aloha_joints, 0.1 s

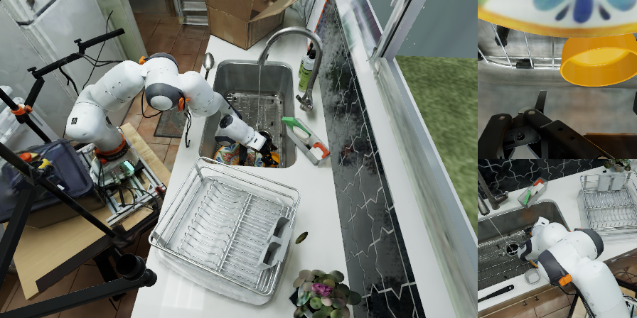R joints -38 53 6 -108 22 208 -17, 455 592 -164, 48 51 -71, -73 68 0, 88. Camera 889 0 849, -44 36 -82, 64 77 -1
[-0.655, 0.931, 0.109, -1.878, 0.385, 3.627, -0.299, 1.00]

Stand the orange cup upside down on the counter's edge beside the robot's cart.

[-0.631, 0.951, 0.097, -1.871, 0.400, 3.629, -0.289, 1.00]
